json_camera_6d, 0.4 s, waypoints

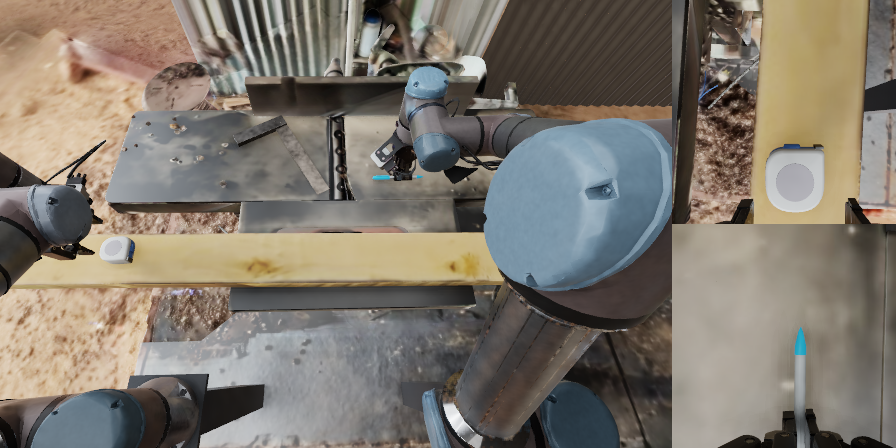R 172 -134 880, -2 43 90, 4 90 -43, 9. L -515 27 667, -2 43 90, 7 90 -43, 66. Camera 752, 1 -44 -90
{"right": {"position": [0.172, -0.134, 0.880], "rotation": [0.999, -0.026, 0.032, 0.037, 0.901, -0.433], "gripper": 0.009}, "left": {"position": [-0.515, 0.027, 0.667], "rotation": [0.998, -0.053, 0.043, 0.066, 0.900, -0.432], "gripper": 0.066}}

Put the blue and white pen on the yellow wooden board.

{"right": {"position": [0.196, -0.143, 0.814], "rotation": [0.999, -0.026, 0.032, 0.038, 0.902, -0.431], "gripper": 0.000}, "left": {"position": [-0.515, 0.027, 0.667], "rotation": [0.998, -0.053, 0.042, 0.066, 0.900, -0.431], "gripper": 0.066}}
